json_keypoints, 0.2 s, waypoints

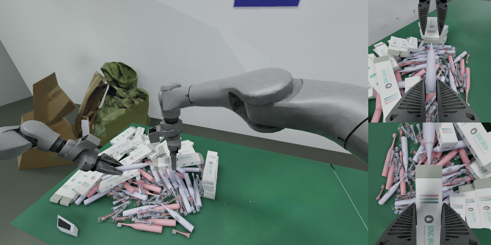R 556 80 187, 1 1 -100, 98 20 1, 63. L 509 318 186, 16 -68 -72, -97 -23 0, 26. Base. Camera 54 23 733, 84 1 -54, 1 -100 0
{"right": {"points": [554.3, 79.0, 306.7, 515.4, 71.5, 186.1, 596.4, 87.8, 187.3]}, "left": {"points": [489.4, 399.3, 272.5, 486.1, 312.8, 186.2, 531.3, 323.5, 186.3]}, "base": [0.0, 0.0, 0.000]}

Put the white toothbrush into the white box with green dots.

{"right": {"points": [554.1, 78.8, 306.8, 516.9, 71.7, 186.2, 594.7, 87.4, 187.4]}, "left": {"points": [492.1, 387.4, 272.0, 494.0, 302.2, 185.6, 529.0, 310.6, 185.6]}}
